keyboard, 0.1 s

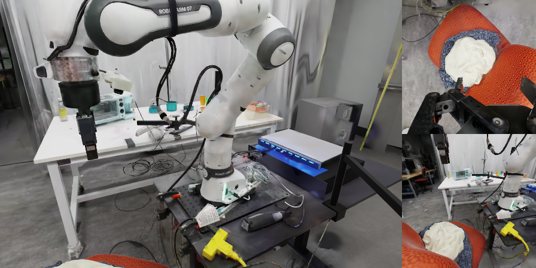R -261 234 493, 1 100 1, 46 1 -89, 87. Camera 592, 0 36 93, 100 0 0

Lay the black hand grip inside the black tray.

> d15 f3 s8 l1
